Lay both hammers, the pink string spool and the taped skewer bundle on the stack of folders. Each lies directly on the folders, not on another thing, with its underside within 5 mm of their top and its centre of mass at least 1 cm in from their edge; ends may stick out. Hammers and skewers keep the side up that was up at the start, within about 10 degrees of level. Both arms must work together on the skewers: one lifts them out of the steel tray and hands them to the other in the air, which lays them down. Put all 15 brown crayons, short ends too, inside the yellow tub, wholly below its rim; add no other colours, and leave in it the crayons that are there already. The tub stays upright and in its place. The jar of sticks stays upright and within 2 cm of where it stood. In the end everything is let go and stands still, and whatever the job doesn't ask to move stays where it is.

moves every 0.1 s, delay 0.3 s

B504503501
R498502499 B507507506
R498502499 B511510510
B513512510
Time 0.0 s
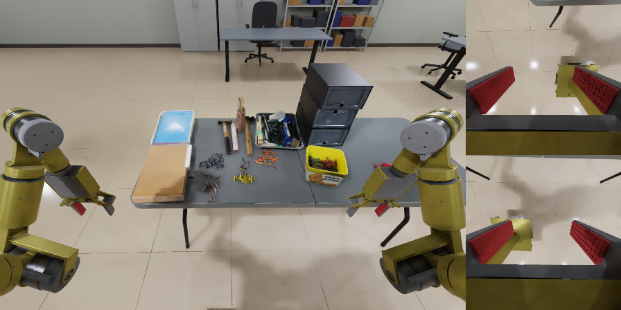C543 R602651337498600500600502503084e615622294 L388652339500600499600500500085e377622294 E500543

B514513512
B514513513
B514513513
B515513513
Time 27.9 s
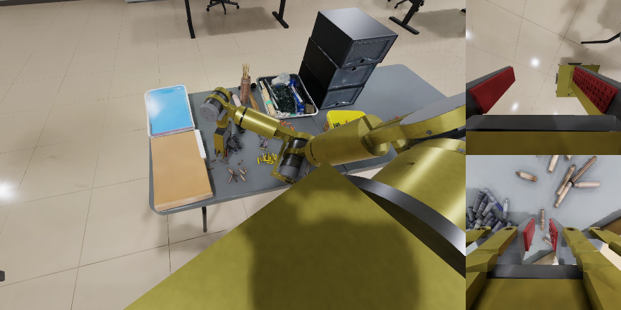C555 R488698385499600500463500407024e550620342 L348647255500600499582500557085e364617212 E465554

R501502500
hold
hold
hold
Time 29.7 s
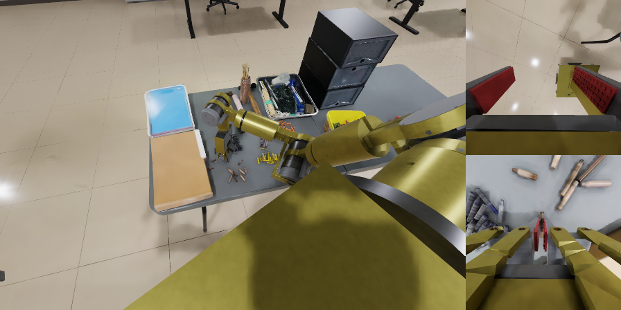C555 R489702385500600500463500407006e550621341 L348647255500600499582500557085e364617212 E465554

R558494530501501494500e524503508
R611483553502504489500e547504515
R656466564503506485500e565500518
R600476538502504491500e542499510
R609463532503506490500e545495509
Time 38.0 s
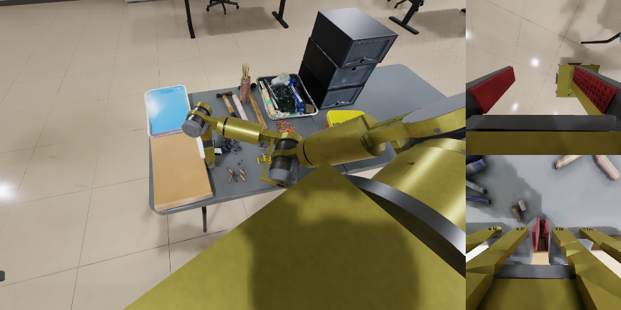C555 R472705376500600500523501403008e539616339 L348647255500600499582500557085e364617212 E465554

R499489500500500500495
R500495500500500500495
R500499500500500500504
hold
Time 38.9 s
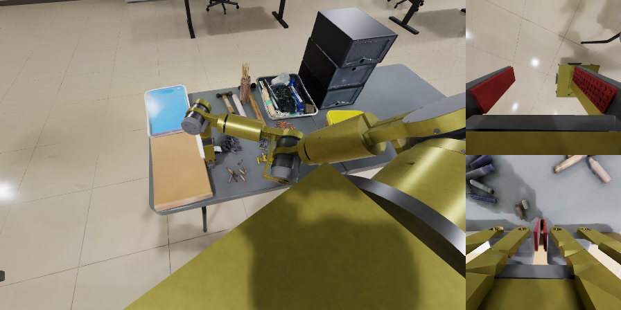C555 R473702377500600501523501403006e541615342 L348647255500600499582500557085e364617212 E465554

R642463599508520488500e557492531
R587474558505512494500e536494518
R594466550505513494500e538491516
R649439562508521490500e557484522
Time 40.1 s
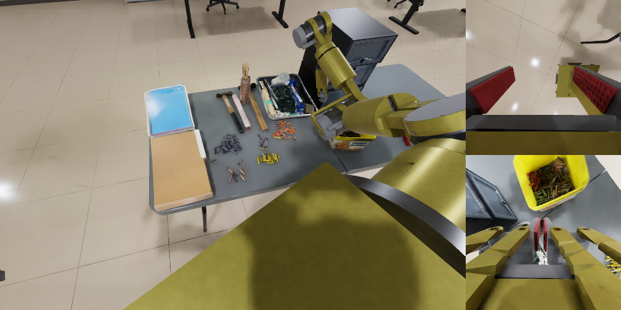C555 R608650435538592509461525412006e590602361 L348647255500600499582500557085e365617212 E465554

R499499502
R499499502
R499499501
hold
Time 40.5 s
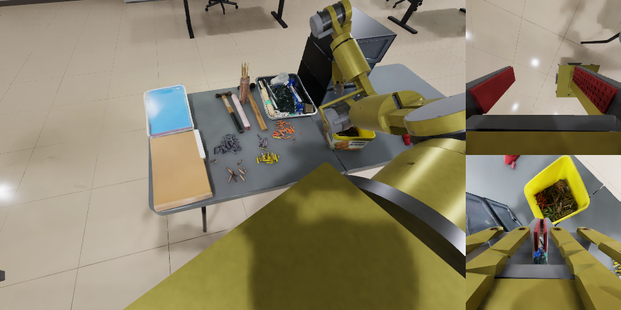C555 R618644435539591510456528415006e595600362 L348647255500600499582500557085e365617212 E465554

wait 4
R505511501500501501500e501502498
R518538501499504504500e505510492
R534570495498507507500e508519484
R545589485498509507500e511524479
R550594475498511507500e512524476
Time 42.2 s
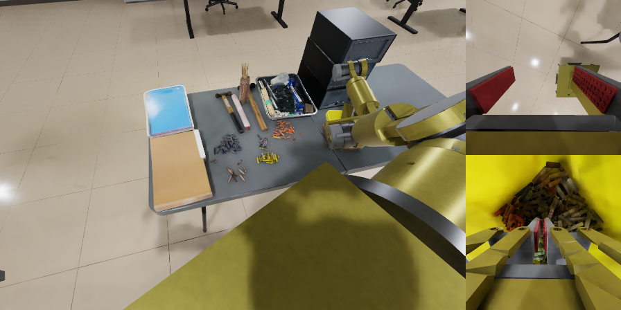C555 R643693425527596501438519424006e601612350 L348647255500600499582500557085e365617212 E465554

R500499501500500500535
R500499501500500500527
R500499500500500500509
hold
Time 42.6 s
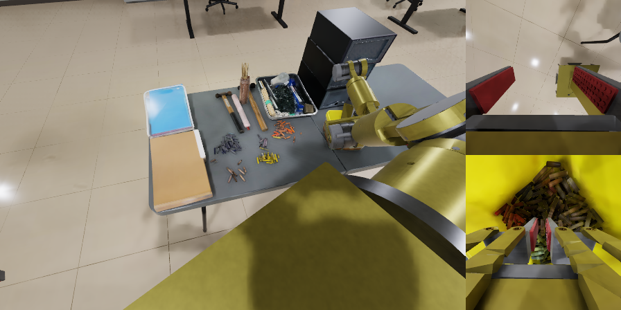C555 R643693425527596502438519424022e601612350 L348647255500600499582500557085e365617212 E465554

hold
R494490505500497499500e500498502
R478464516499490497500e498493507
R459438523499483495500e497488513
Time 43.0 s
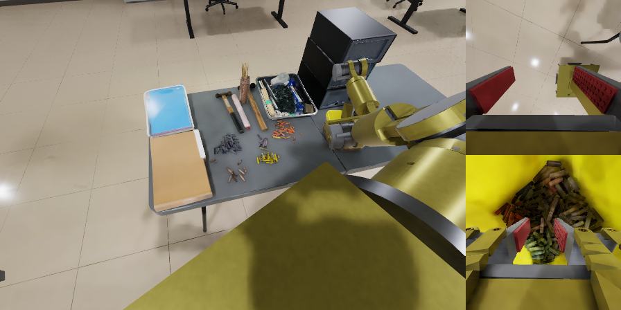C555 R642692425527596502438519424039e601612350 L348647255500600499582500557085e365617212 E465554

R446423522499478493500e496485515
R443424512498476492500e495484516
R450436504498478492500e495485514
R470462500499487494500e497491509
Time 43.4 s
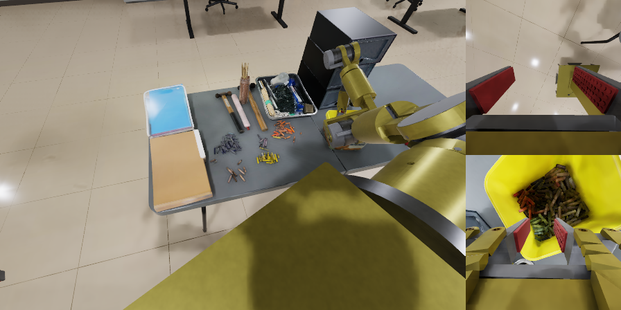C555 R630674431532594505454520413039e600609354 L348647255500600499582500557085e365617212 E465554

R488485499499495497500e498496504
R498498500
hold
hold
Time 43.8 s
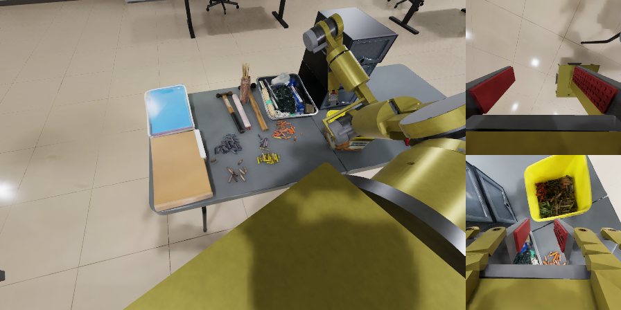C555 R613652433539591512480521404039e599604358 L348647255500600499582500557085e365617212 E465554

hold
R486510500499497501500e495503499
R447535500495490504500e479510499
R396562494491481508500e458516498
R349579479488473511500e439519494
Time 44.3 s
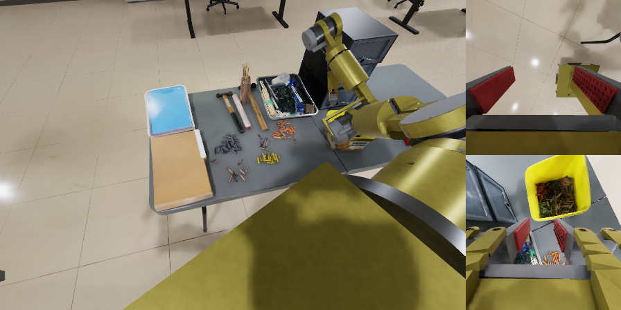C555 R612652433539591512481520404039e597605358 L348647255500600499582500557085e365617212 E465554

R404547481492483507500e461511495
R391543467493481508500e455509492
R334556441491471512500e432509485
R392533456494482507500e454504490
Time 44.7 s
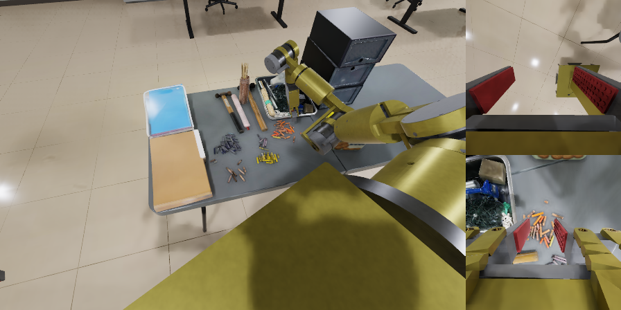C555 R567677429526596509508507401039e580610357 L348647254500600499582500558085e365617212 E465554

R402521449495483507500e456500487
R369522425494477510500e442498481
R383513423495479509500e447495480
R431505450497487505500e467496486
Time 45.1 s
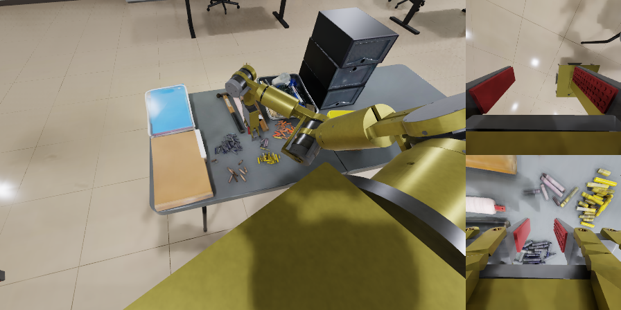C555 R517693411511599505536501407039e560613353 L348647255500600499582500557085e365617212 E465554

R475501481499495502500e487497495
R494500496
hold
hold
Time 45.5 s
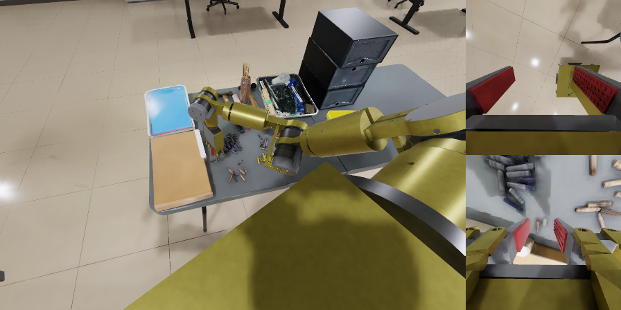C555 R478698386500600500558500419039e542611347 L347647254500600499582501557085e364617212 E465554

hold
R499507500500497500500e498499500
R496521500500492500500e494498499
R497523500500492500500e493497499
R499511500500497500500e496498499
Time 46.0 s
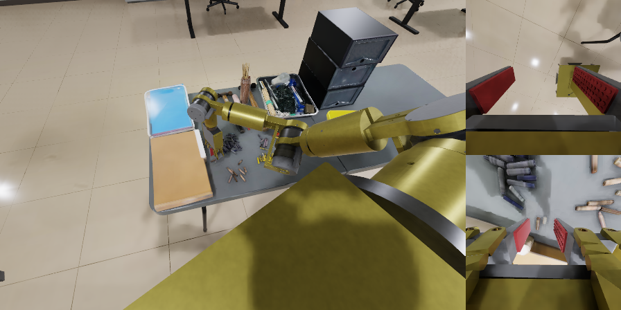C555 R477699386499600500559501419039e542611347 L347647254500600499582501557085e364617212 E465554

R500502500
hold
hold
hold
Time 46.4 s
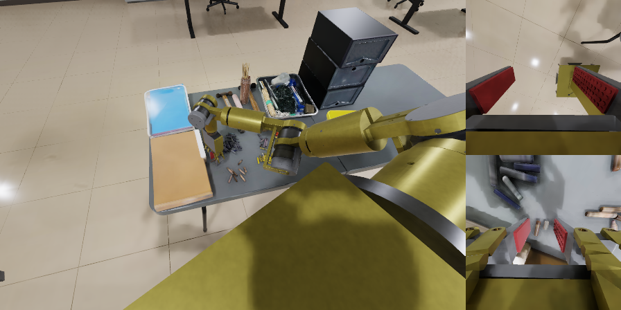C555 R477706386500600500565500424039e541611346 L347647254500600499582501557085e364617212 E465554

R500500500500500500494
R500501500500500500494
R500501500500500500488
R500500500500500500488
R501499500500500500488
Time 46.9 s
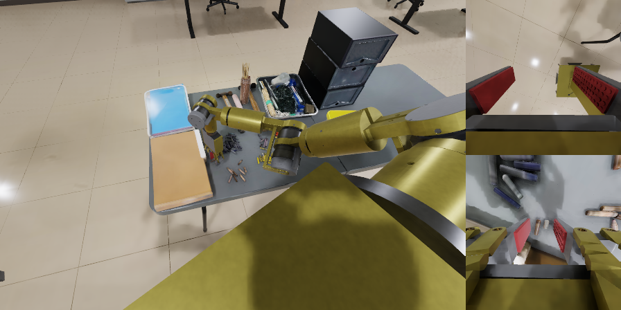C555 R476706386500600500565501424036e541611346 L347647254500600499582501557085e364617212 E465554

R500499500500500500488
R500500501500500500490
R500500500500500500492
R500494500500500500493
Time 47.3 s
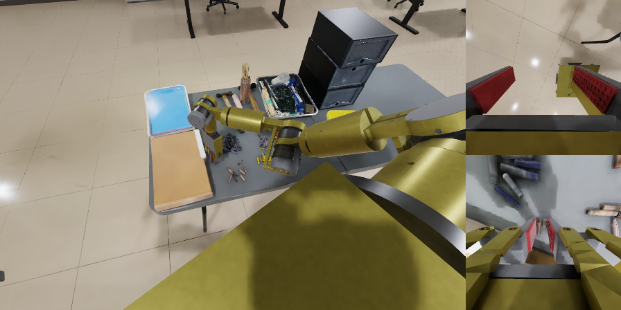C555 R476705386499600500565501424017e541611346 L347647254500600499582501557085e364617212 E465554

R500488500500500500495
R500489500500500500495
R500495501500500500504e502496506
Re501496505
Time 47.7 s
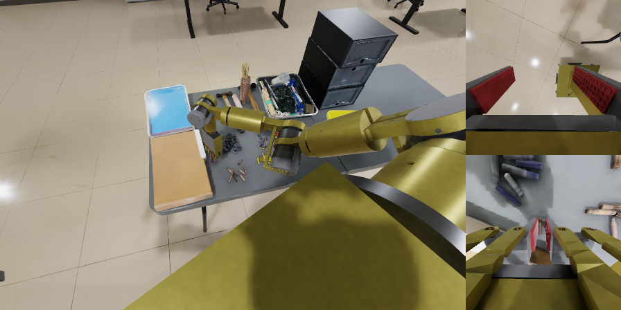C555 R476705386499600500566501424012e541611346 L347647254500600499582501557085e364617212 E465554

hold
hold
hold
R509500504500503499500e504501501
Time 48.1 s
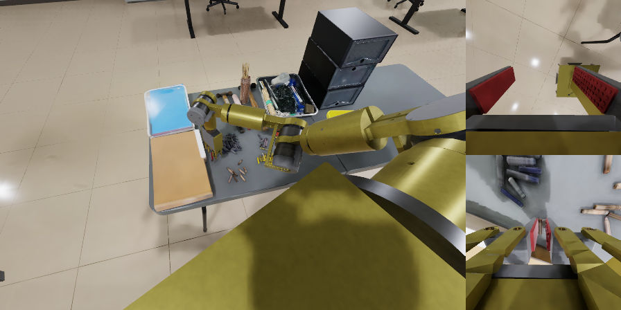C555 R476702386500600500566500424012e542610348 L347647254500600499582501557085e364617212 E465554

R537500514498510497500e518506505
R574498526497519494500e537511510
R606493536498527491500e554513512
R635482541500533488500e568512511
R656466540503537487500e578507508
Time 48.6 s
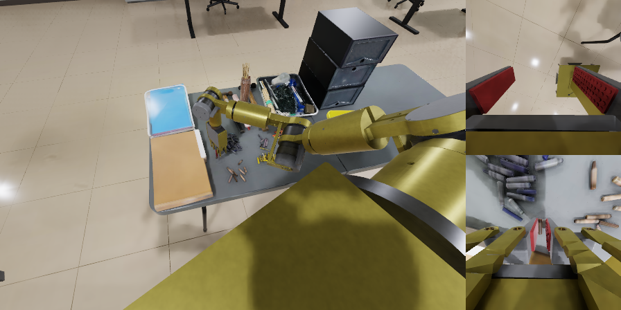C555 R487701391502600498557498418012e548611349 L347647254500600499582501557085e364617212 E465554

R667449534506539486500e583500505
R597467518505522491500e547497502
R593458511507521491500e545493500
R629430505510531487500e562486498
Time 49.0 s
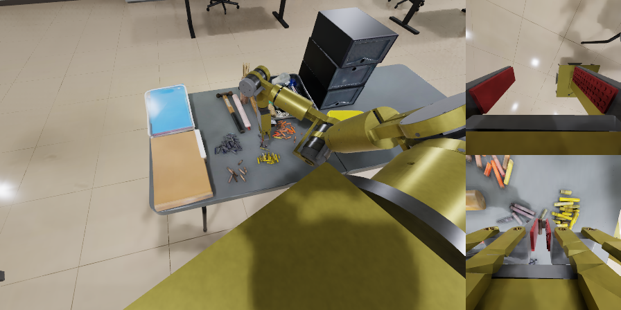C555 R547690406518598494508492401012e576615353 L348647255500600499582501557085e364617212 E465554

R633416499513532485500e565479497
R606421491513526487500e553478496
R575436489511518490500e538481496
R540462492507510494500e521488497
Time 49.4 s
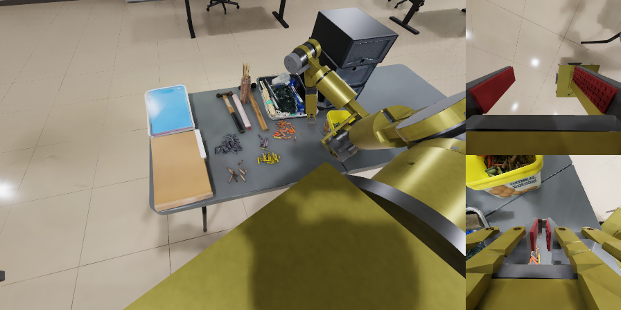C555 R596665409532594495467507406012e599611353 L348647255500600499582500557085e365617212 E465554

R515486497503504497500e508495499
R503498500
hold
hold
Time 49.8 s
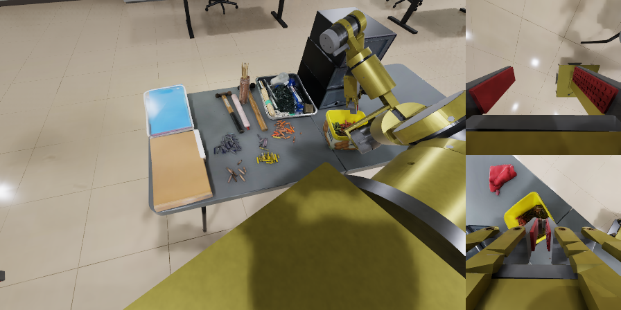C555 R623643405544590499448524418012e614605351 L348647255500600499582500557085e365617212 E465554

hold
R500505503500500501500e499501500
R502518513500500504500e497503499
R507535523500500506500e495507497
R513549526500501507500e493509496
R519560526500501508500e491511494
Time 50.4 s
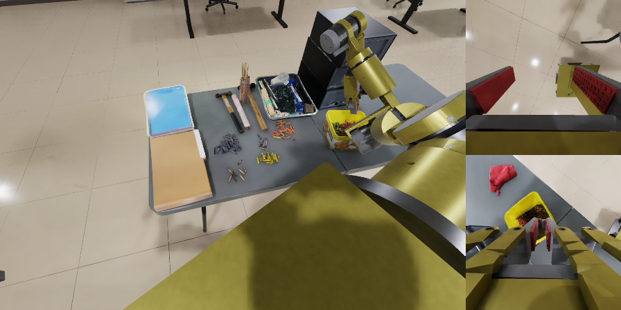C555 R624645406543590499447524418012e614605351 L348647255500600499582500557085e365617212 E465554

R523567521499500507500e490512494
R524568513499499506500e490511494
R523562505499499505500e492510494
R518550499499499503500e493508496
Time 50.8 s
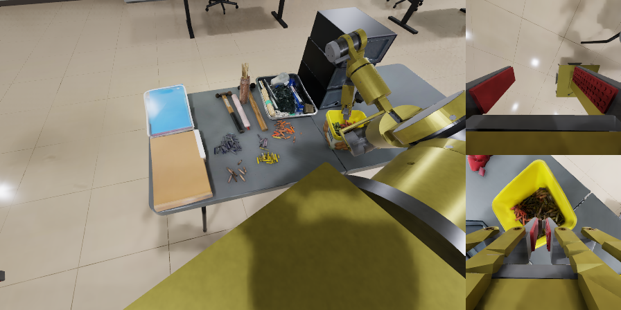C555 R629663417534594500446520418012e612609349 L348647255500600499582500557085e365617212 E465554

R511531497e495505497
R504512497e498501499
R501502499
hold
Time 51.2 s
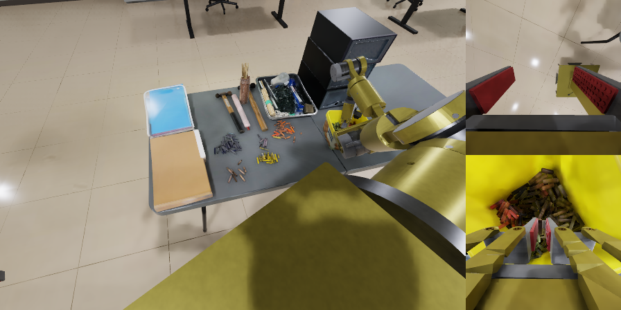C555 R639690421527596499446515417012e608613347 L348647255500600499582500557085e365617212 E465554

hold
hold
R500500500500500500514
R500499500500500500513
R500499500500500500511
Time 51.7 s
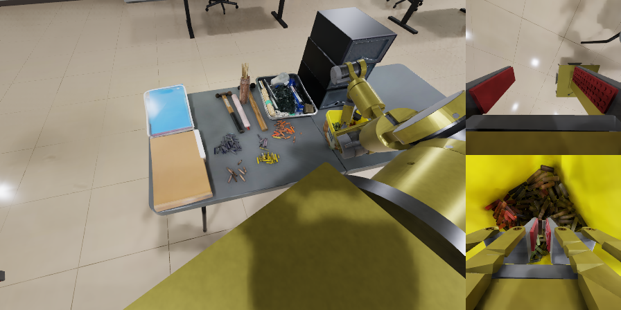C555 R640692421527596499446515417012e608613346 L348647255500600499582500557085e365617212 E465554

hold
hold
hold
R489483509498492499500e499494507
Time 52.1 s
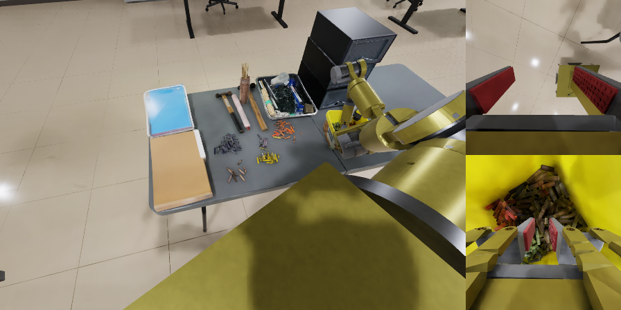C555 R640692421527596499446515417024e608613346 L348647255500600499582500557085e365617212 E465554

R465446524496474496500e496484518
R450420531495463493500e495478523
R460436520496471494500e496481519
R483472508499487497500e498491508
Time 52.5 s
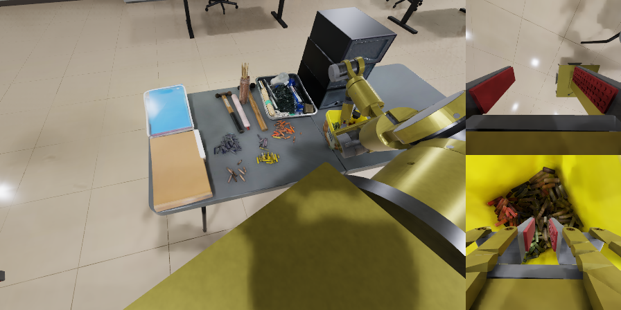C555 R636686423529596499457513411024e607612348 L348647255500600499582500557085e365617212 E465554

R497495501
hold
hold
hold
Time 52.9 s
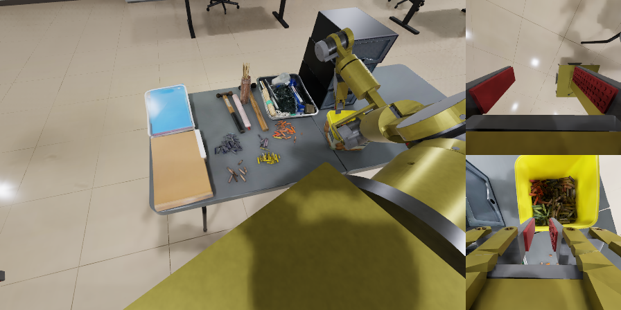C555 R623665430534594507489511401024e606606354 L348647255500600499582500557085e365617212 E465554

R486508499498496501500e494502501
R447528494494486502500e481513498
R397550483491473505500e464525493
R356561465489462509500e450534485
R407537474493476506500e467521490
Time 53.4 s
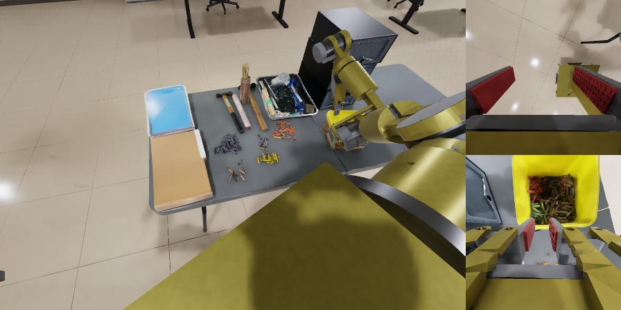C555 R618669429534594505494508400024e604608354 L348647255500600499582500557085e365617212 E465554

R397533461493475507500e463519487
R347537434491462512500e446525479
R397522451494475509500e464516484
R412510450496479509500e469512484
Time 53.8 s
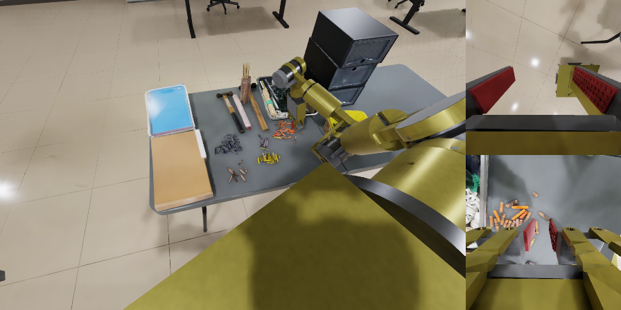C555 R571688418522597506536497407024e588618349 L348647255500600499582500557085e365617212 E465554

R395507436495473511500e462512481
R420502447496480509500e470508484
R469499479498493504500e488503493
R494500496
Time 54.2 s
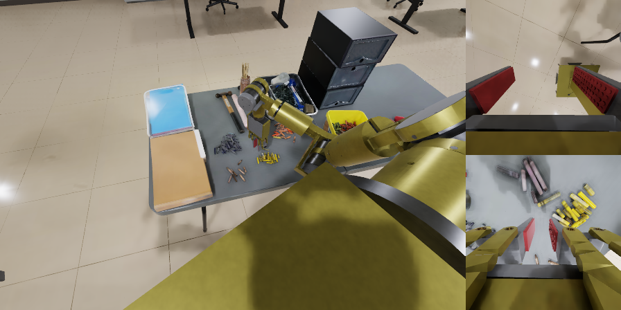C555 R522697395505600503572498431024e572624343 L348647255500600499582500557085e364617212 E465554

hold
hold
hold
R500508499e500502498
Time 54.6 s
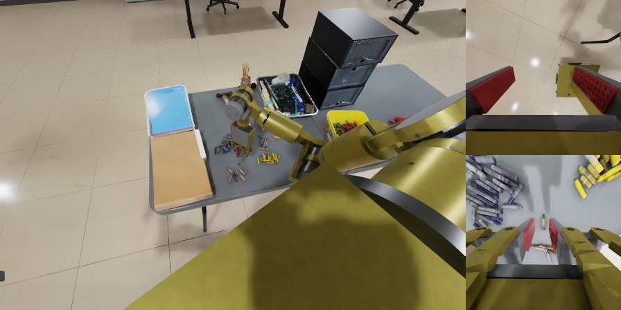C555 R507697386499600500580501440024e565626340 L348647255500600499582500557085e364617212 E465554

R500522499e502504495
R501525498e502504495
R501512498e501502498
R501503499
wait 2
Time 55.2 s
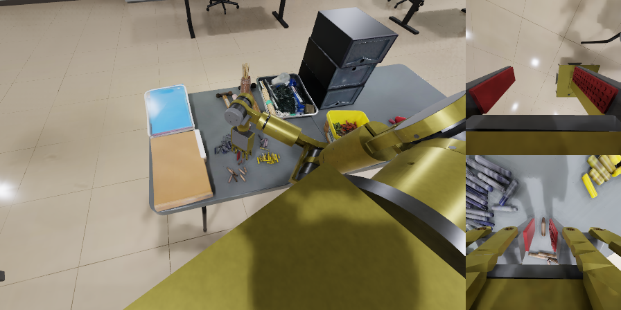C555 R508704386499600500580501440024e566627338 L348647255500600499582500557085e364617212 E465554

hold
R500501500500500499494
R500502500500500499494
R500502500500500500488
R500502500500500500491
R500501500500500500492
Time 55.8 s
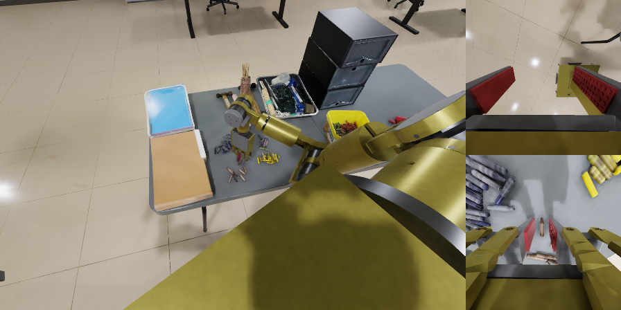C555 R508705385500600500580500440020e566628338 L348647255500600499582500557085e364617212 E465554

R500500500500500500495
R500493500500500500495
R500488500500500500495
R499490500501500500495
